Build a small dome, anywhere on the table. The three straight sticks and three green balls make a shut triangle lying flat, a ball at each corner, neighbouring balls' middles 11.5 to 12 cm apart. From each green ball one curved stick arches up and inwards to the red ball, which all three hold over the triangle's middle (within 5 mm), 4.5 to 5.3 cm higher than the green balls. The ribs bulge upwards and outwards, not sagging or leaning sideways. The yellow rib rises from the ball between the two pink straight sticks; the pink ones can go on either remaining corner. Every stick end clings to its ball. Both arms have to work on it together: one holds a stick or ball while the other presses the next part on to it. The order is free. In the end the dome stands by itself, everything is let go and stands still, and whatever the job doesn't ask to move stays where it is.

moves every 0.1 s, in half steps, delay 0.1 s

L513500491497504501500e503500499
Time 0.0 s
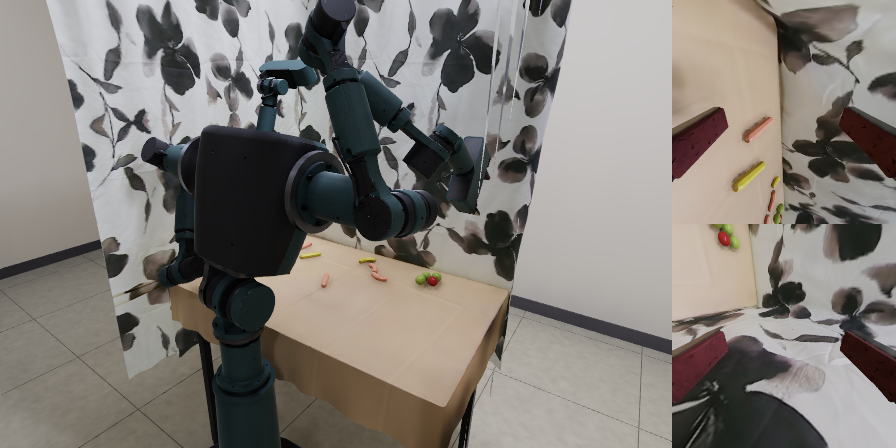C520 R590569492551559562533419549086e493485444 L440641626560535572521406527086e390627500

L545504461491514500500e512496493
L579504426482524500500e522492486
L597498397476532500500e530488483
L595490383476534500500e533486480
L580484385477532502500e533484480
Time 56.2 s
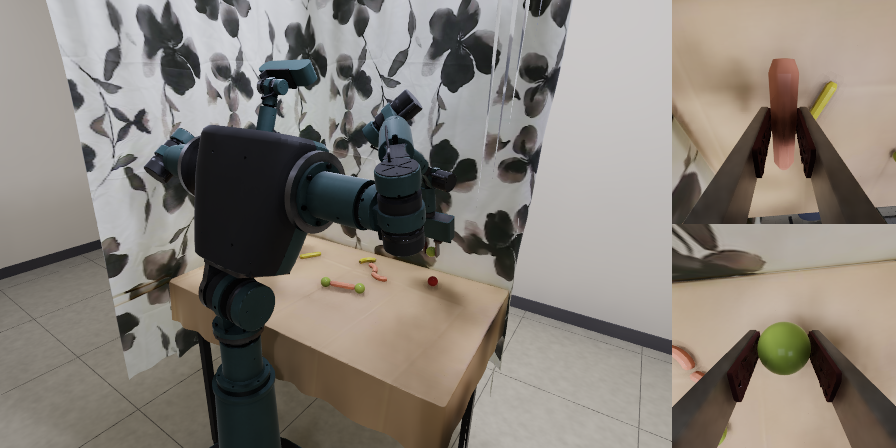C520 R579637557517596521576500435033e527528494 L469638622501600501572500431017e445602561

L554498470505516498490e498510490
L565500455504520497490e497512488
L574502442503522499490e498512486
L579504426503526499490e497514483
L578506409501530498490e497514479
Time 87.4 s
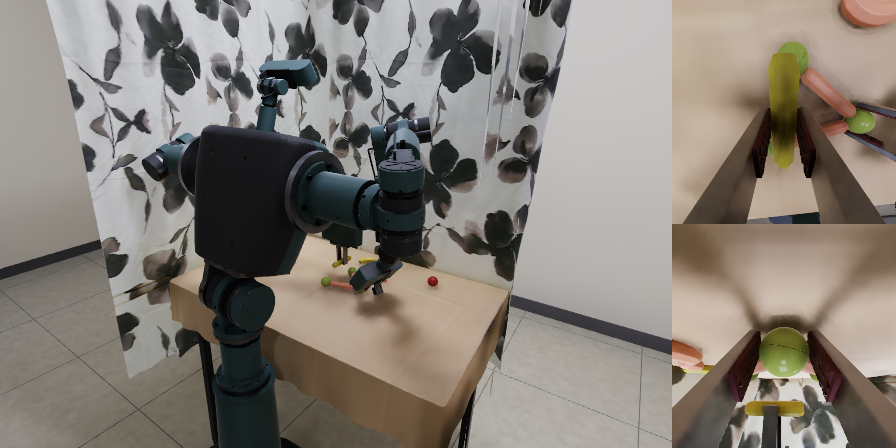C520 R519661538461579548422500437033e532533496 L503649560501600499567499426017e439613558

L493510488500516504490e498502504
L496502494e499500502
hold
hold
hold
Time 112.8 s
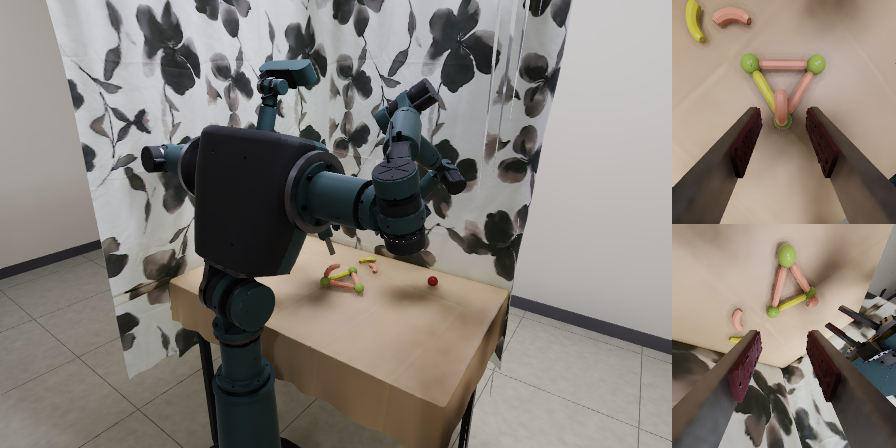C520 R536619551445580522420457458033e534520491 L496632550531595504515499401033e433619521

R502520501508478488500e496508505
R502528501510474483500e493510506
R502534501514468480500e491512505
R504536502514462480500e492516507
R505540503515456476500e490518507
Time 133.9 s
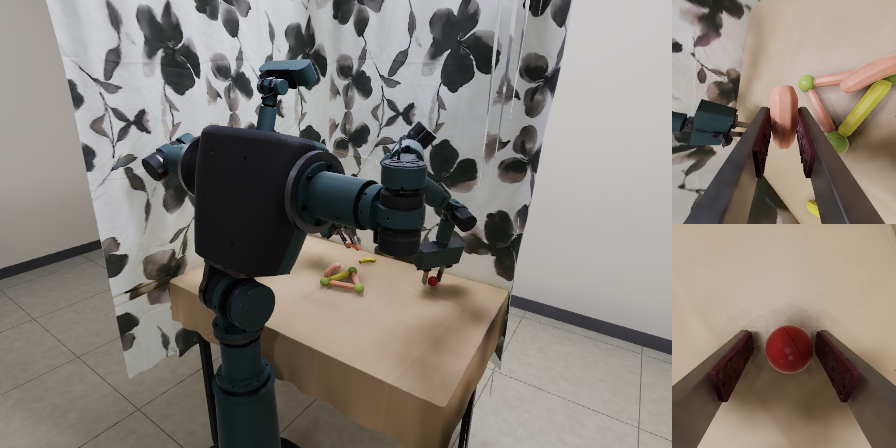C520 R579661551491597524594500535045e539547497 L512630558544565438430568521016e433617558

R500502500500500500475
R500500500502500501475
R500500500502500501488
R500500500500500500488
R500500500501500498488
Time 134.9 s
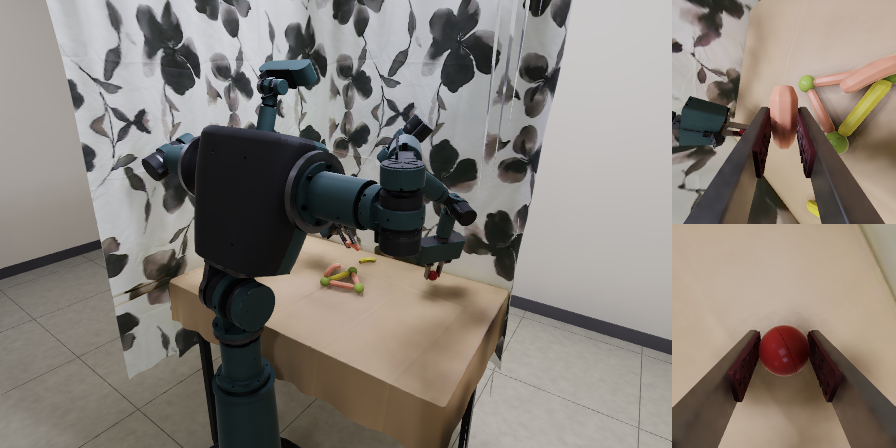C520 R577650550492596525594499533033e534540496 L512630558544565438430568521016e433617558

R464398488
R478442494
R496486500
R500500500
hold
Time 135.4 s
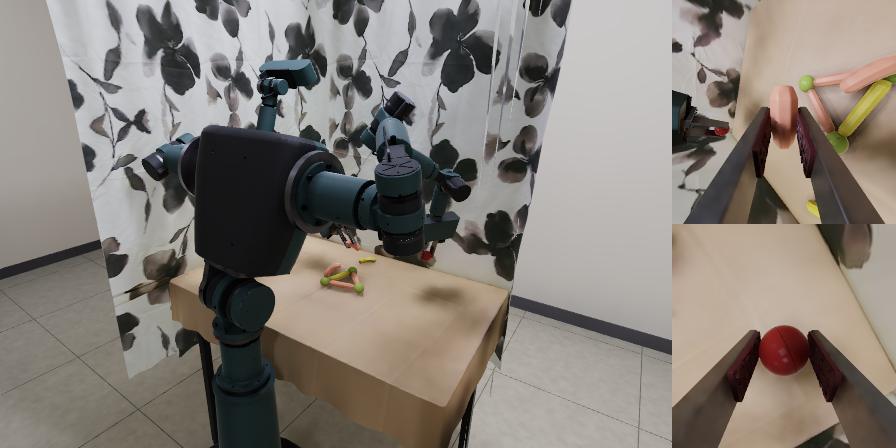C520 R572637549492596525594499534033e526530494 L512630558544565438430568521016e434616558

hold
L503502495502500505490e505496504
L509512485504502520490e515482516
L515522478509502537490e528466531
L511534481518500551490e537452539
L503542495530494558490e540442541
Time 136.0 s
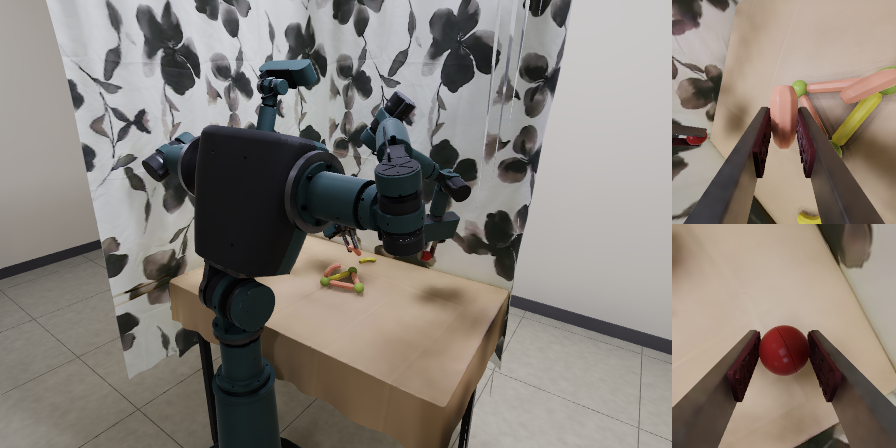C520 R572637549492596525594499534033e526530495 L514635554525578443415546525016e438611563

L494542517537486557490e539440538
L488536536539482549490e534442531
L487526542536484537490e527452523
L490514531525490523490e516468514
L498502514510496507490e506488507
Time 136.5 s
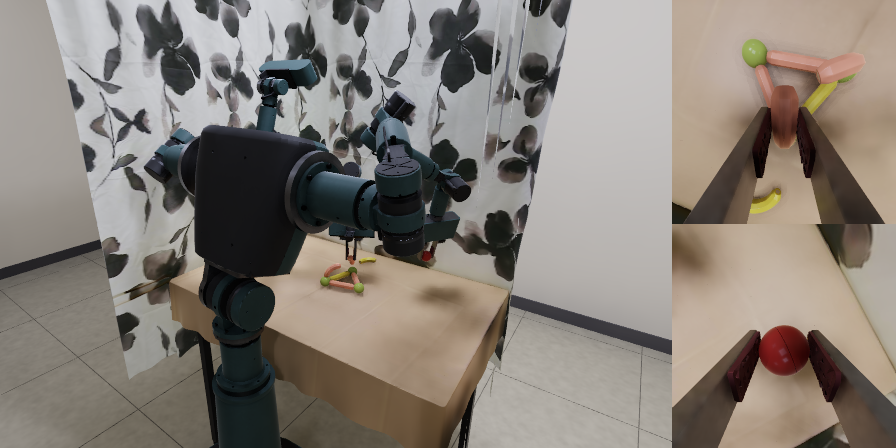C520 R572637549492596525594499534033e526530495 L511644561495596471402500519016e446599570

hold
hold
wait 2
L501506498e501502498
L506516496e500502496
L506518496e502502496
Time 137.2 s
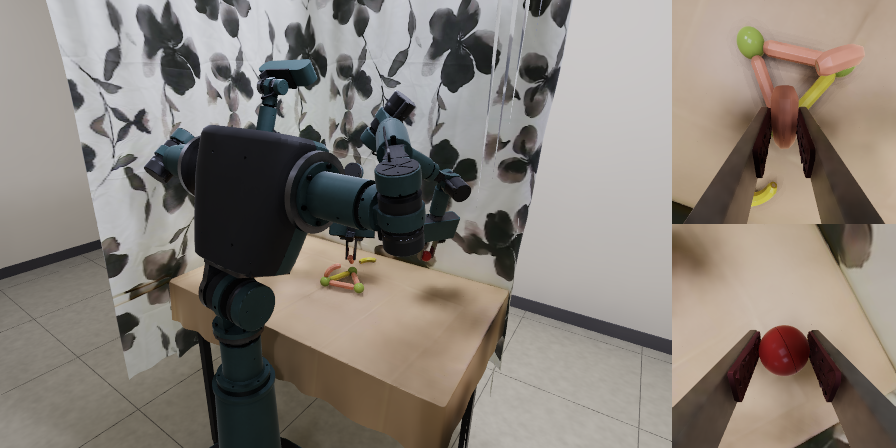C520 R572637549492596525594499534033e526530495 L512645561495596472402500518016e446598571

L503508499e500502500
hold
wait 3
L499504497
L498506495
L498504495
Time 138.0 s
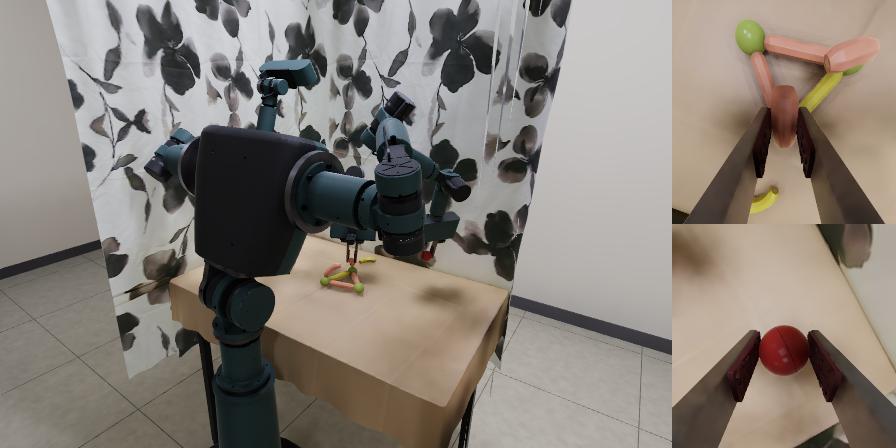C520 R572637549492596525594499534033e526530495 L512647560495596472402500518016e446598570

L499504497
L500506500
L502506501
L502506501
L499506502
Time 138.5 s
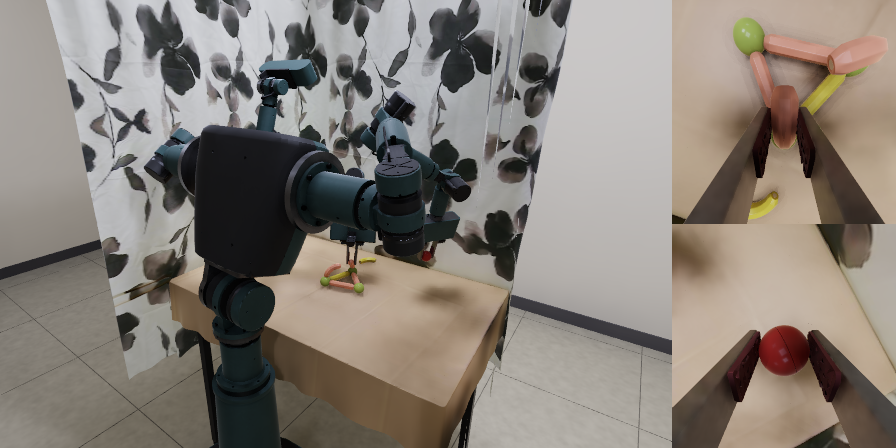C520 R572637549492596525594499534033e526530495 L512648560495596472402500518016e446598570

L499506502
hold
hold
hold
L501496498
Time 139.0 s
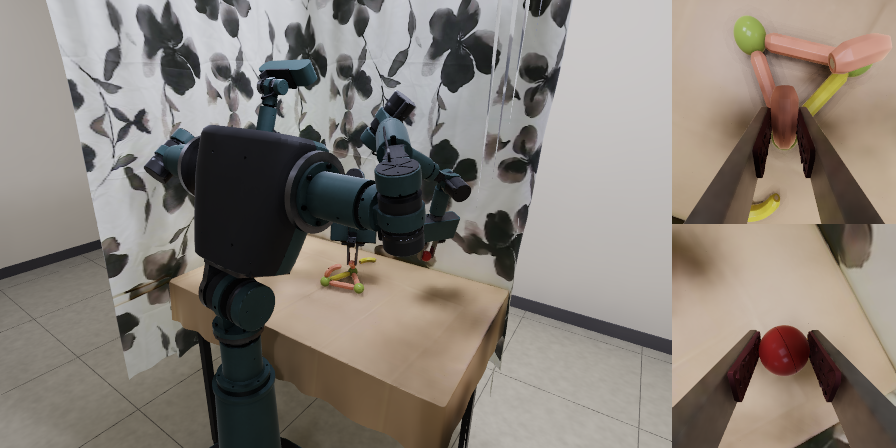C520 R572637549492596525594499534033e526530495 L513648560495596472402500518016e446598570

L501490498
L500492500
L500498500e502502492
Le502504490
hold
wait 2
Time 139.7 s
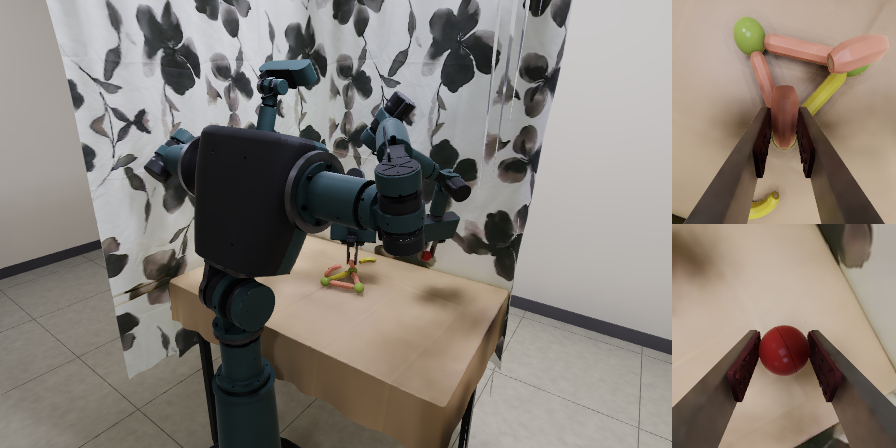C520 R572637549492596525594499534033e528531495 L513648560495596472402500518016e447599569

R474516490498508514490e508506502
R407548468497524549490e524516505
R340562450500544586490e542528509
R310542453499560606490e556536508
R332506472500564604490e558540507
R383480490502556585490e551536504
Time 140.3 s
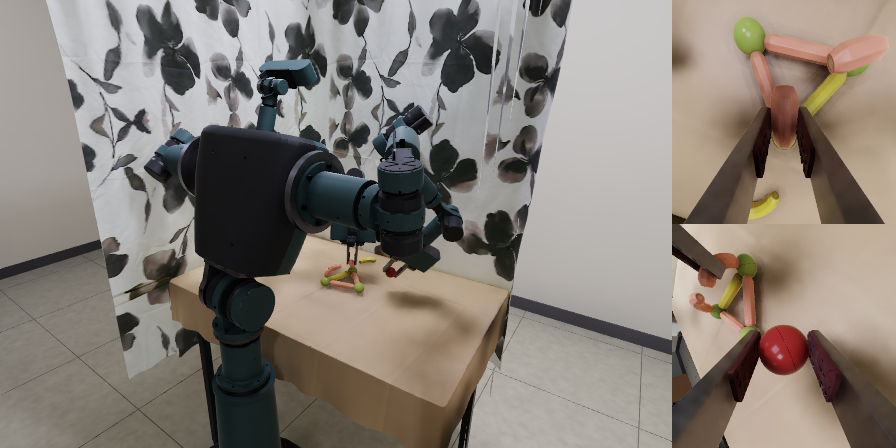C520 R533646540439569540574567497033e535537496 L513648560495596472402500518016e447599569

R438480495501538554490e532526502
R480490500501516521490e513510501
hold
hold
hold
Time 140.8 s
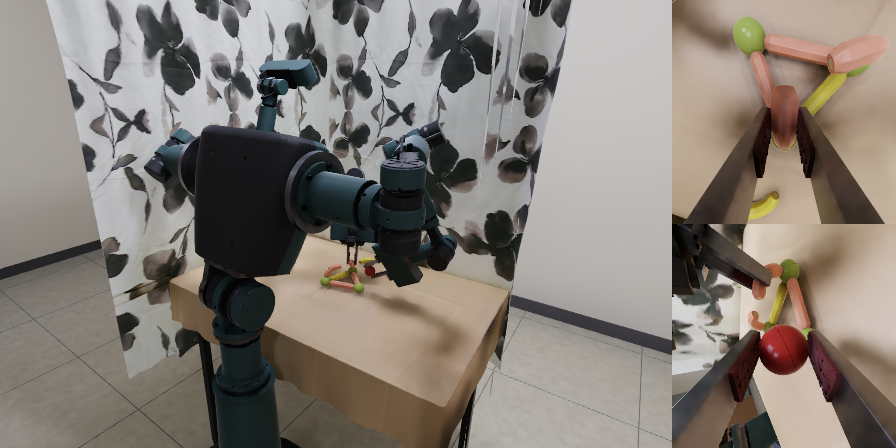C520 R526644539433553552555583486033e541543497 L513648560495596472402500518016e447599569

hold
R477506511499508511490e501514503
R433516535498524532490e501544507
R408522545498538547490e500564509
R428518535497532540490e499556506
R472510513496514518490e499526502
R493502501
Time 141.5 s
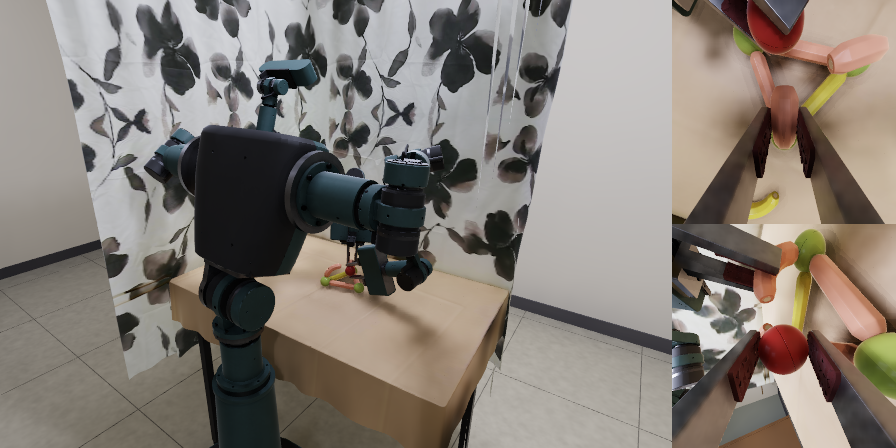C520 R510648547433535566525594476033e541551498 L513648560495596472402500518016e447599569

hold
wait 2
R500500509e500502500
R502500525e500502500
R502500529e500504500
R500500513e500502500
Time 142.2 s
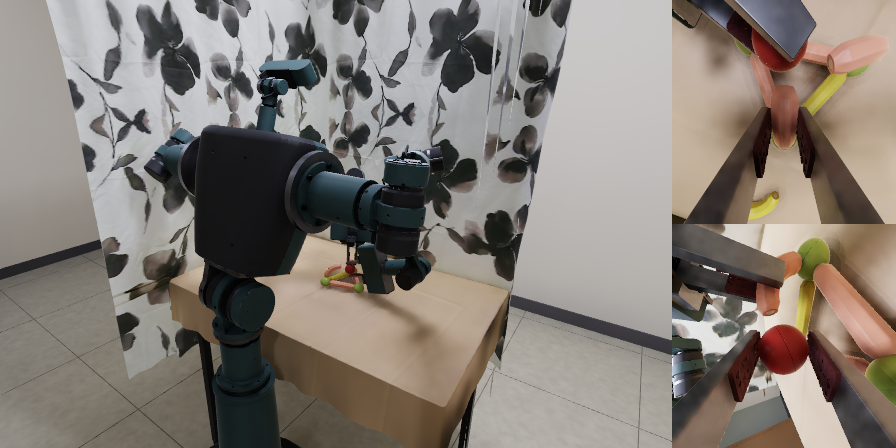C520 R511647551434535566525594476033e541552498 L513648560495596473402500518016e447599569

hold
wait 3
R498500504
R497502505
R499500506
R501498507
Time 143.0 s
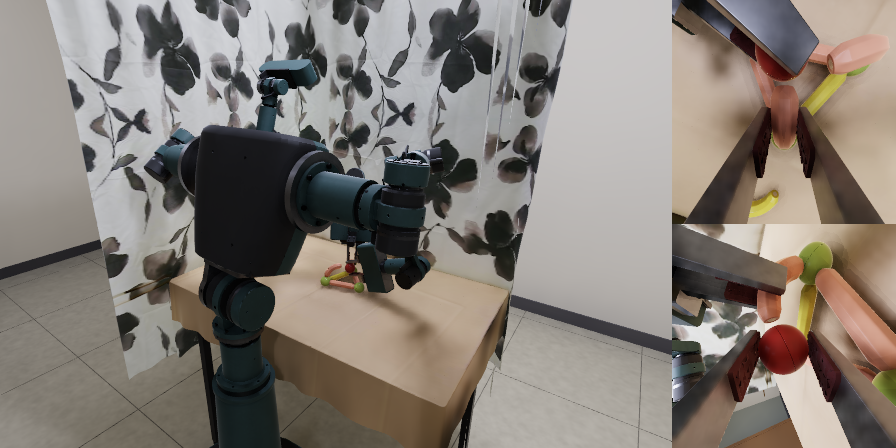C520 R510648552434535566525594475033e541552498 L513648561495596473402500518016e447599569

R502500505
R502500505
R502498505
R500498504
R500500504
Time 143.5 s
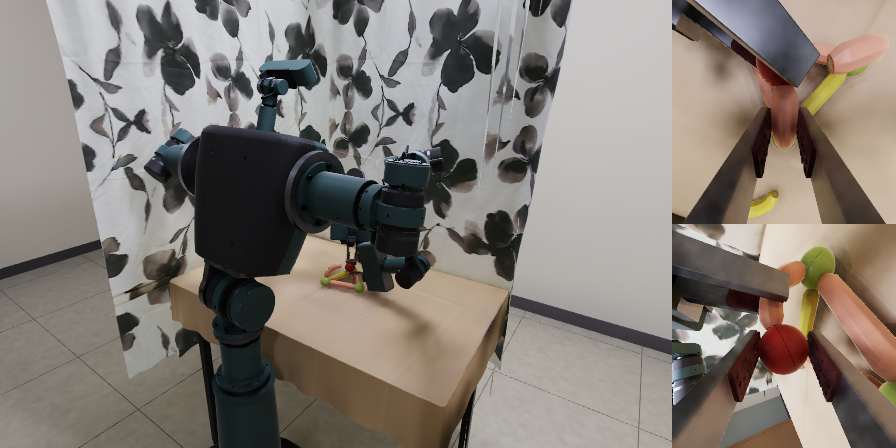C520 R511647553434535566525594475033e541552498 L513648561495596473402500518017e447599569

R502500505
R500500504
R501500503
R501500498
hold
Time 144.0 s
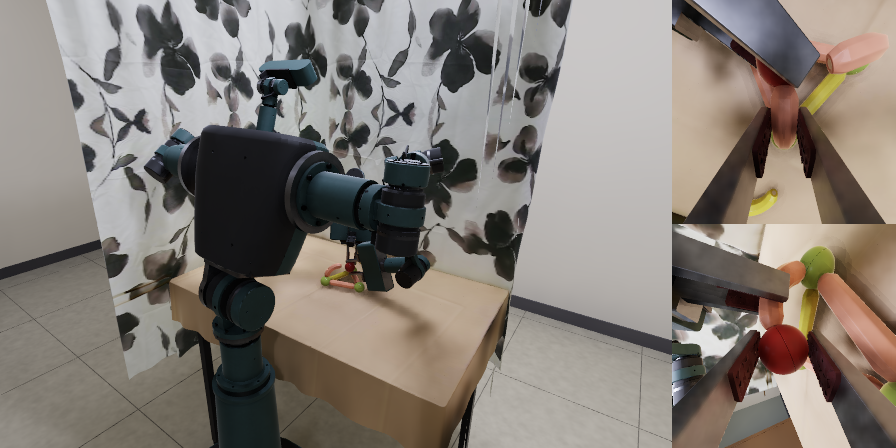C520 R510648553433535566525594475033e541552498 L512648561495596473402499518017e447599569

R500500496
R500500496
R500500496
hold
hold
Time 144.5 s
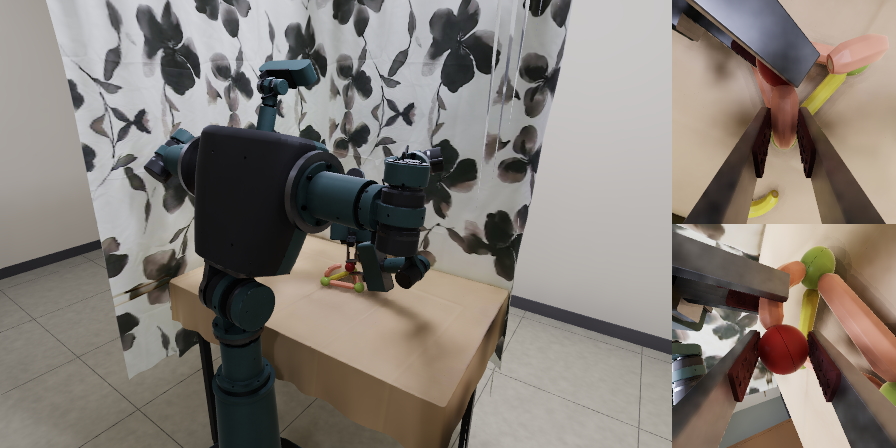C520 R511647553434535566525594475033e541552498 L513648561495596473402500518017e447599569

hold
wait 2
L500500500500500500514
hold
L500500500500500500496
L499500502500500500487
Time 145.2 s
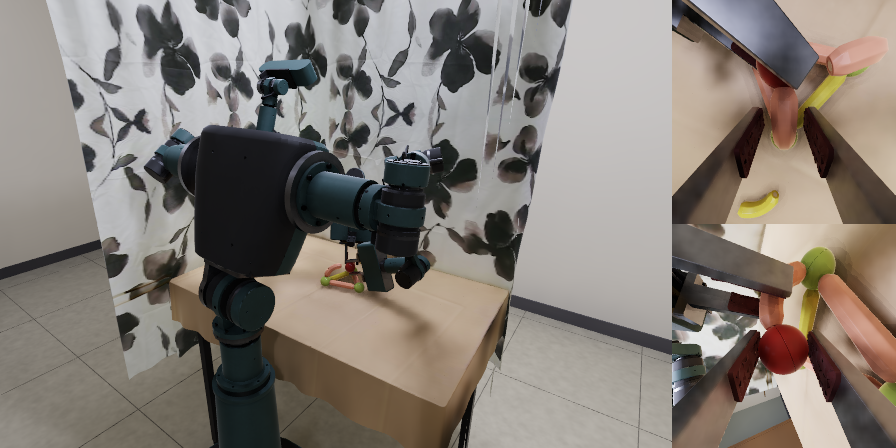C520 R511647553434535566525594475033e541552498 L513648561495596473402500518021e447599569

hold
hold
hold
hold
L500500500500500500517
L500500500500500500517
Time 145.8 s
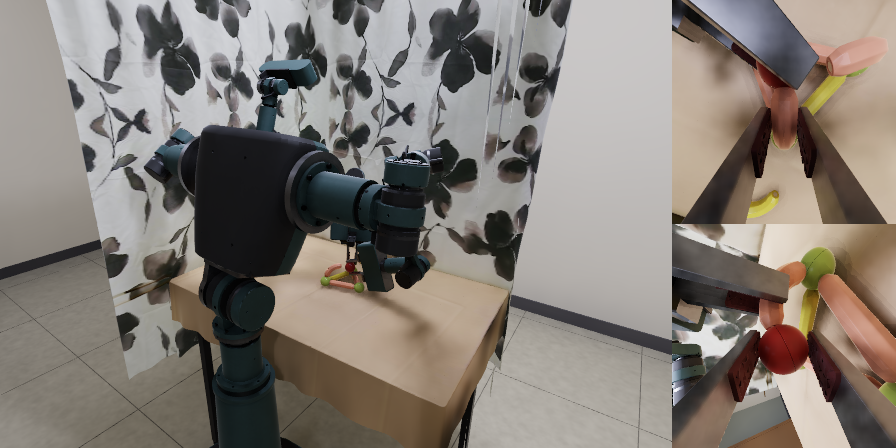C520 R511647553434535566525594475033e541552498 L513648561495596473402500518028e447599569

L500500500500500500505
hold
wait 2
L501488503
L501478507
L500466509
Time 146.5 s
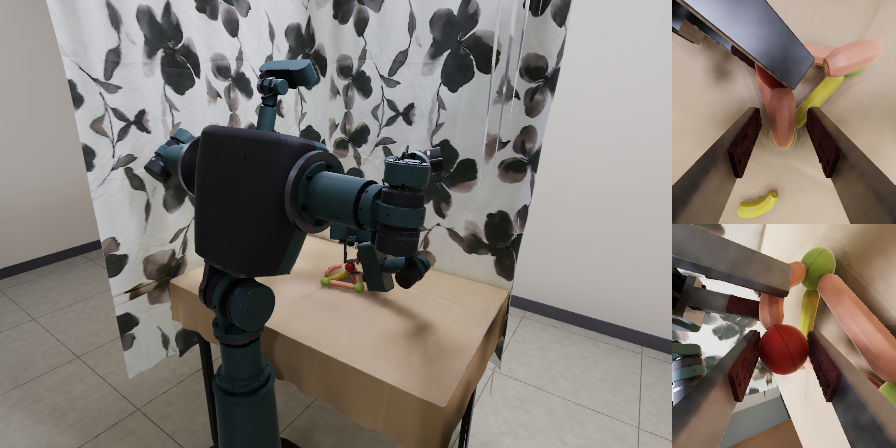C520 R511647553434535566525594475033e541552498 L512646561494596472402500518034e447597569

L502456510
L503440508
L502428505
L501458503
L502488501
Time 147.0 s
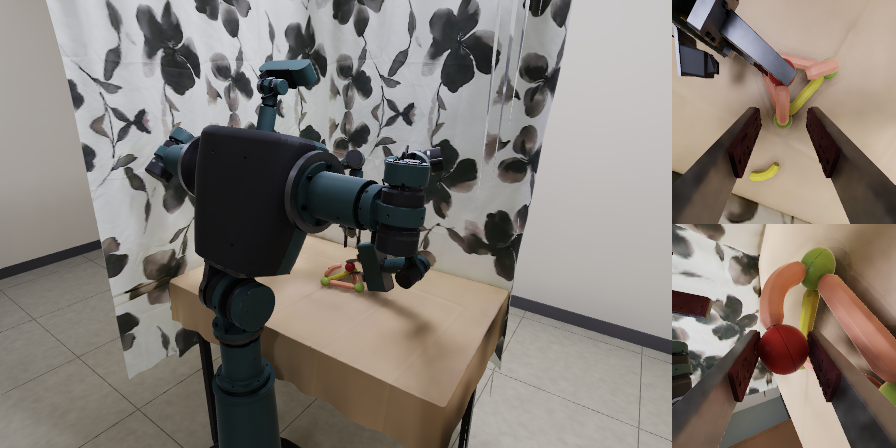C520 R511647553434535566525594475033e541552498 L513632563495596473402500518034e450592571

hold
hold
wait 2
L498500499502498501500e499502497
L499500497504492502500e499508493
L498500495508486502500e500512487
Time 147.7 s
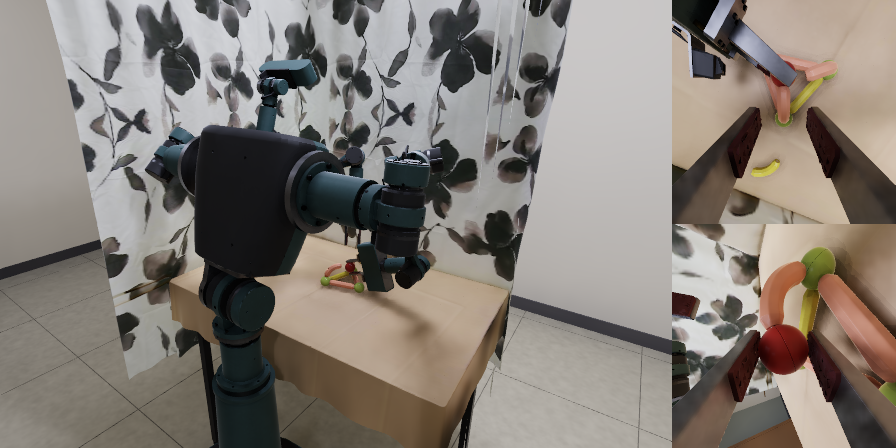C520 R511647553434535566525594475033e541552498 L513632562495596473401499515034e450592569

L495498491513480501500e499518479
L494494489514474502500e498522471
L494490484515468501500e499524464
L492488483514462498500e497526463
L490484484512456497500e496526461
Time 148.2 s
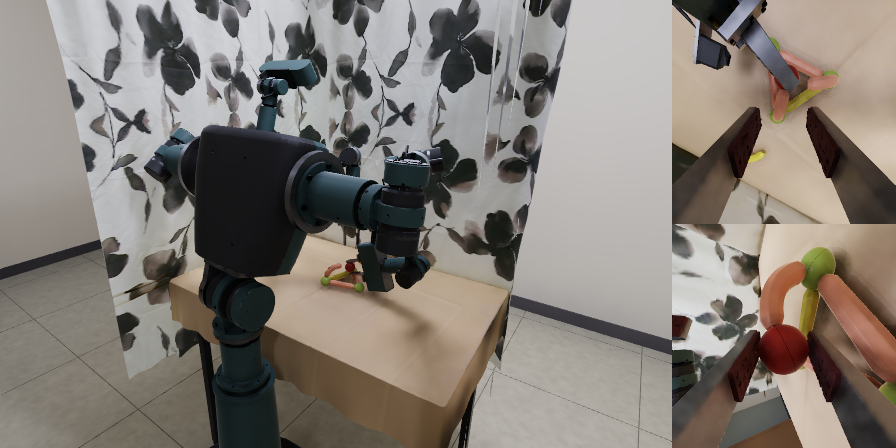C520 R511647553434535566525594475033e541552498 L511629559501599487402499482034e450598561

L486478482511452494500e497526454
L483476483510448493500e495524454
L482474483506446492500e495522454
L478472485502444490500e494520455
L475472486498444490500e494518457
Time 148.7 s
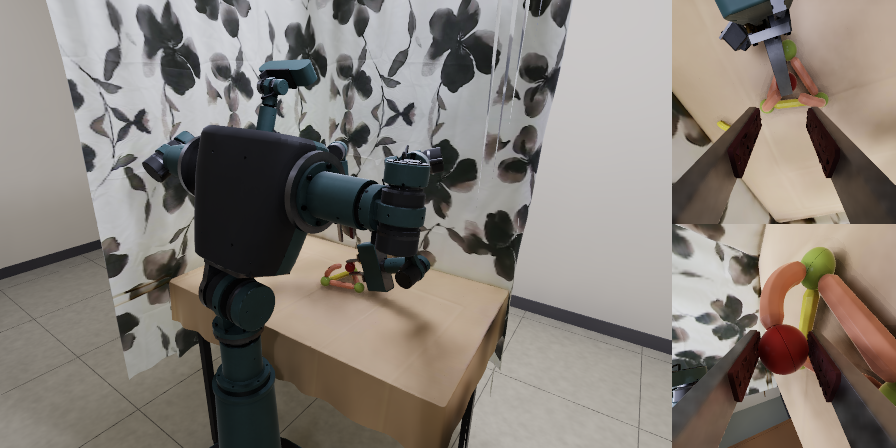C520 R511647553434535566525594475033e541552498 L507622555512599496421507440034e448603551

L473476487495446491500e494514457
L474478490495450491500e494512462
L475482493494456493500e495508469
L478486494494464495500e497506474
L485490495495474497500e498504481
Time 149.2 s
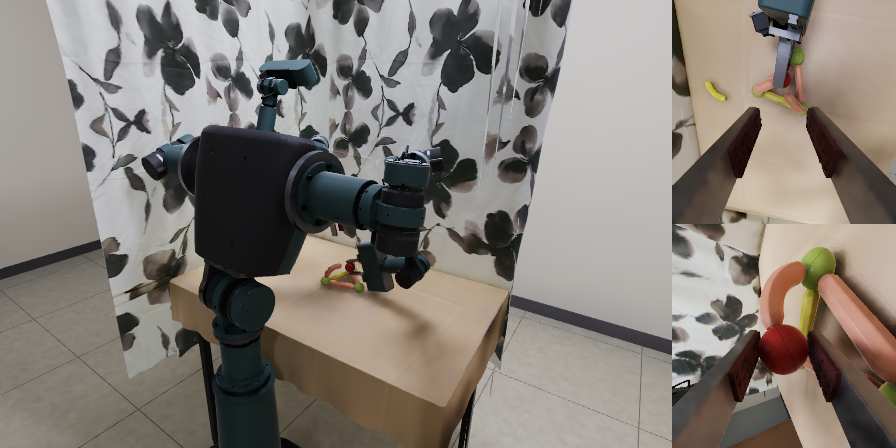C520 R511647553434535566525594475033e541552498 L500617553520598499456508411034e447606542

L490496498496486498500e498502490
L496498498498494499500e498502495
hold
hold
hold
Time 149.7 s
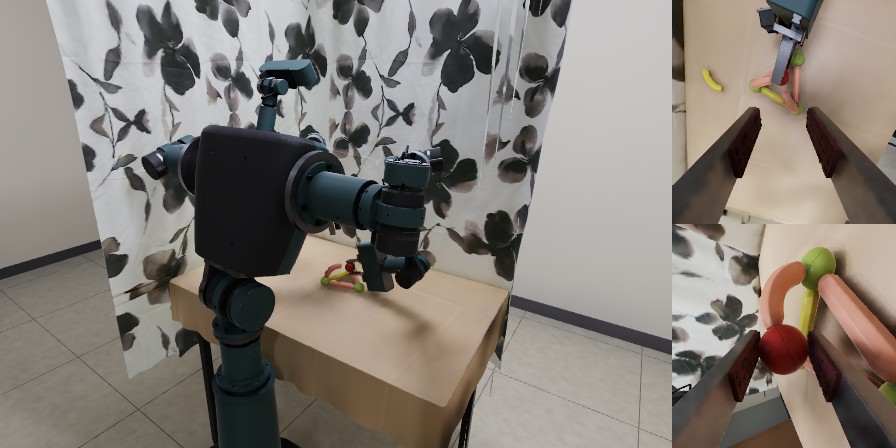C520 R511647553434535566525594475033e541552498 L499616553521598499462507408034e445609538

hold
L500510500498492499500e493510497
L498538499495474496500e476530485
L495570497490454493500e454552470
L489588495487442494500e440560459
L482588492487442494500e433558453
L478574490489452495500e439546456
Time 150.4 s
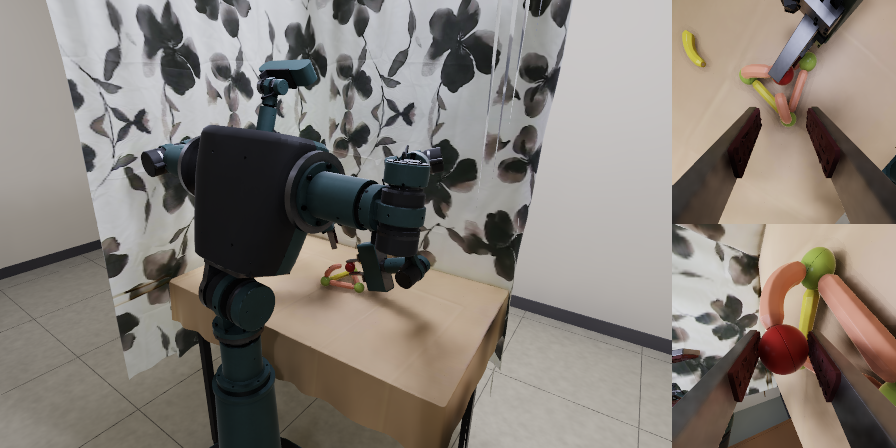C520 R511647553434535566525594475033e541552498 L498632551527596500504499400034e437617532

L484546492495472497500e461528471
L493518497498490499500e485510489
L498506499
hold
hold
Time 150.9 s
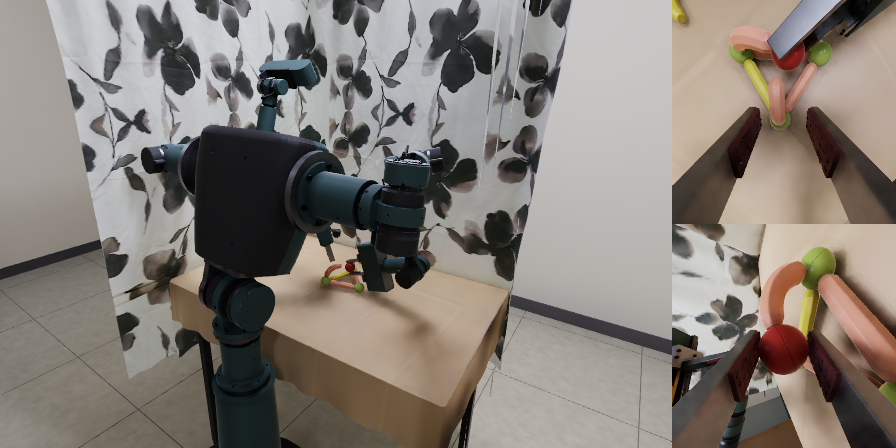C520 R511647553434535566525594475033e541552498 L496638551528596501517496401034e429623527

hold
L507520503501498498500e488508501
L519560511503496495500e464524501
L518568513503496495500e460526501
L504538506e478514501
L499508502
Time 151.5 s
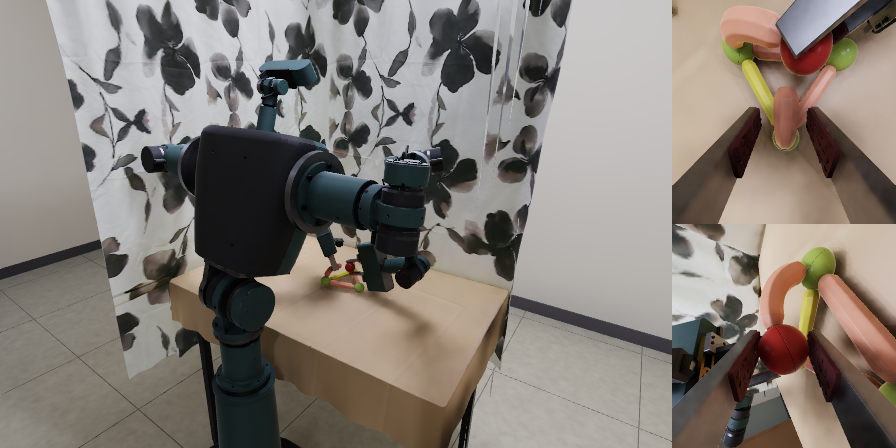C520 R511647553434535566525594475033e541552498 L498649553531595504519498402034e424626528

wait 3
L502500496
L503500495
L503498495
L501500498500500500473
L500500500500500500473
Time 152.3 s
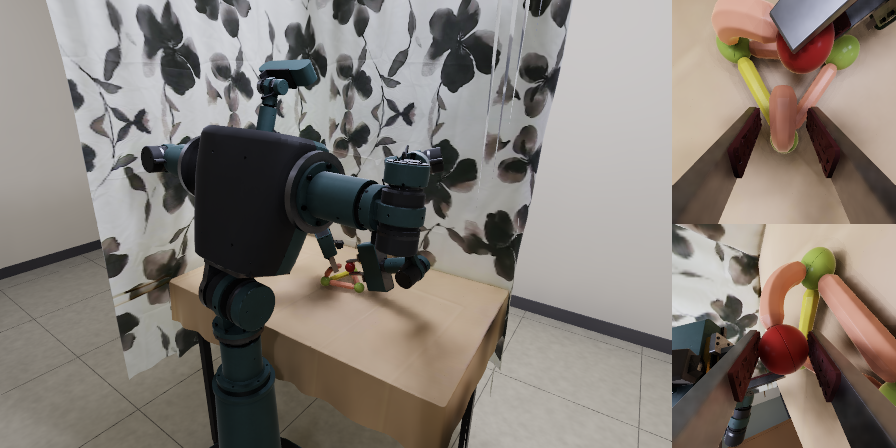C520 R511647553434535566525594475033e541552498 L499649552531595504519497402019e424626528

L500500500500500500488
L500500500500500500491
L500500500500500500491
L500500500500500500491
hold
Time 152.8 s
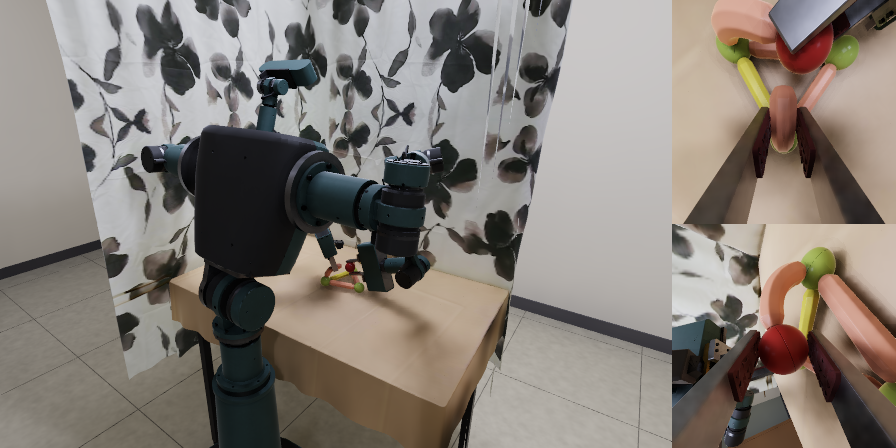C520 R511647553434535566525594475033e541552498 L499649552531595504519497402016e424626528

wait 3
R498502499500504500490 L501500498500506500490
R496502500500508500490 L499500497500510500490
R495500502500508500490 L499500497501512498490
R495500502502508501490 L499500497501512498490
R497500501502508501490 L500500496500510500490
R496500500500508500490 L500500496500510500490e502498492
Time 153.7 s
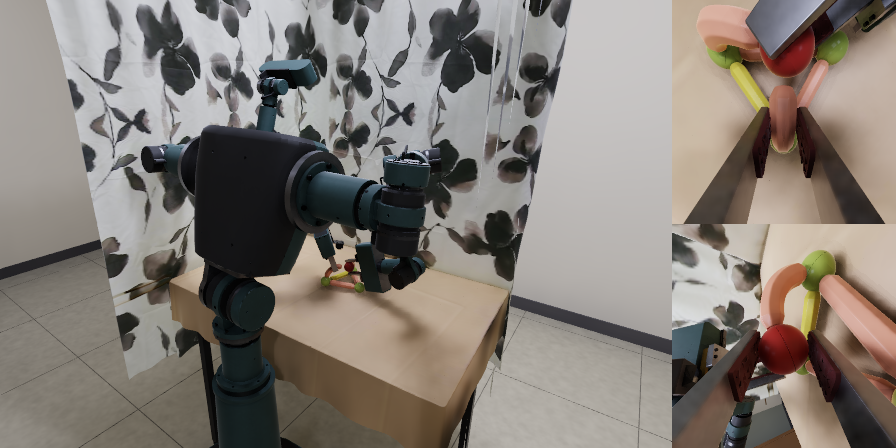C520 R510647553439534572523594475033e540552498 L499648551532595500509497400016e423627528

R496500500500506500490 L499500497499508497490e501498489
hold
hold
hold
hold
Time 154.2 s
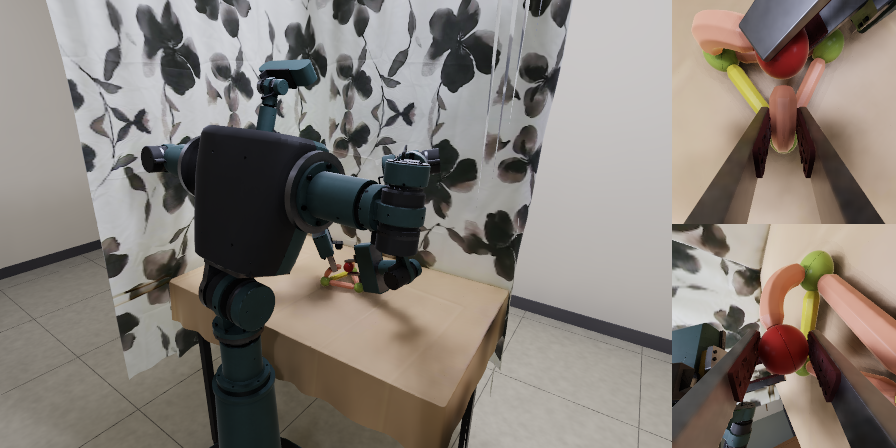C520 R509648553442534574522594474033e539551498 L499648551533594499506497400016e423626528

R497500501500504500490 L499500502501498503490
R495500502500508500490 L501500503500494504490
R495500502500508500490 L502500501498494504490
R495500502 L502500501
R496500500500504500490
R496500500 L504500502
